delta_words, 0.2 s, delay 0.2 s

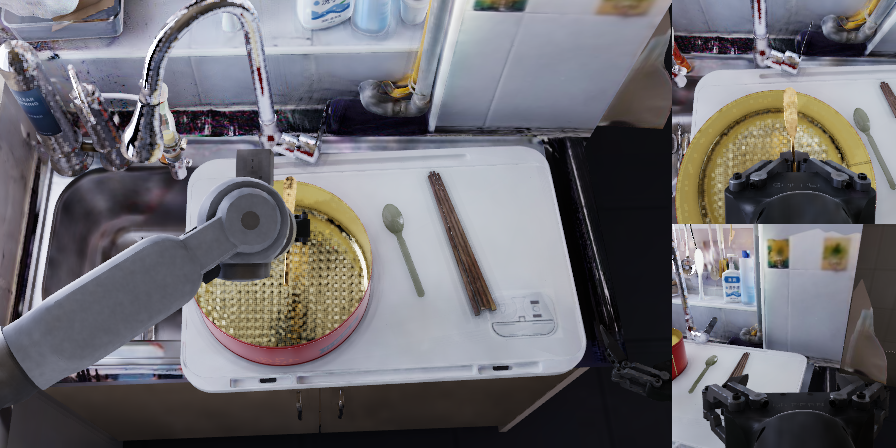R 395 936 346, -28 27 92, 95 -2 30, 102. L -69 961 484, 10 89 44, 100 -9 -4, 5. Camera 1095, 0 89 46, 100 0 0

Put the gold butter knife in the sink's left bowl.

L left 116 up 2 near 34 tipaway 1 cw 4 tipleft 3 close 5
